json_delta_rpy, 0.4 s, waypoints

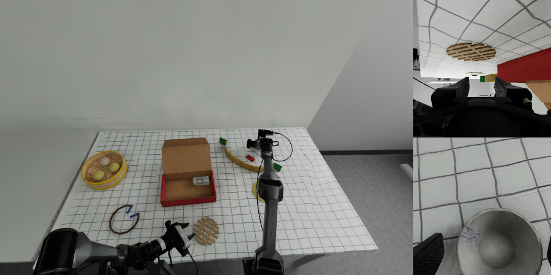R 645 -429 39, 61 -12 -79, -20 -98 -1, 89. L 146 -14 81, 48 -72 -50, 83 55 1, 43. Camera -94 -61 910, 68 -4 -73, -4 -100 2

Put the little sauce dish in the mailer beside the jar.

{"right": {"position": {"x": -1.8, "y": -1.2, "z": -5.5}, "rotation": {"roll": -0.2, "pitch": 1.2, "yaw": -0.5}, "grip": 0.86}, "left": {"position": {"x": -0.1, "y": 0.0, "z": -0.1}, "grip": 0.44}}
